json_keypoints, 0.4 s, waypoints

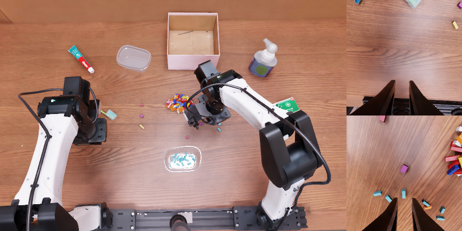R 329 -99 54, 2 1 -100, 90 43 2, 17. L 230 260 140, -1 -1 -100, 4 -100 1, 19. Camera 24 31 909, 34 0 -94, -2 -100 0
{"right": {"points": [326.5, -100.1, 174.3, 312.1, -106.7, 53.9, 345.7, -90.9, 54.7]}, "left": {"points": [230.6, 260.8, 260.2, 230.6, 240.4, 140.4, 228.9, 279.2, 140.1]}}

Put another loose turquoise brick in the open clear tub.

{"right": {"points": [331.5, -110.8, 164.9, 317.4, -118.8, 44.6, 350.5, -102.2, 45.3]}, "left": {"points": [230.4, 260.8, 260.2, 230.6, 240.1, 140.4, 228.9, 279.5, 140.1]}}
